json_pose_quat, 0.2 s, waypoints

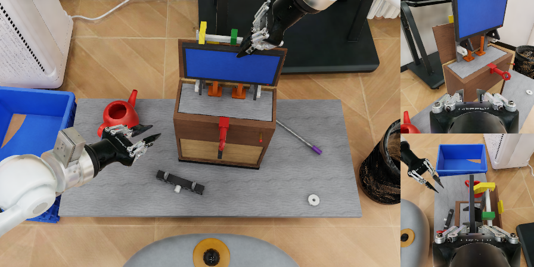R 532 -51 662, 6 49 -87, 99 -12 0, 10. L 432 131 510, 59 -61 -53, -71 -70 0, 27. Camera 84 27 1233, 43 0 -90, 0 -100 0
{"right": {"position": [0.532, -0.051, 0.662], "rotation": [0.172, -0.722, -0.642, -0.191], "gripper": 0.010}, "left": {"position": [0.432, 0.131, 0.510], "rotation": [0.188, 0.806, -0.339, 0.447], "gripper": 0.027}}

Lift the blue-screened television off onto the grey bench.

{"right": {"position": [0.528, -0.049, 0.662], "rotation": [0.173, -0.721, -0.643, -0.191], "gripper": 0.000}, "left": {"position": [0.432, 0.131, 0.509], "rotation": [0.188, 0.807, -0.338, 0.447], "gripper": 0.028}}
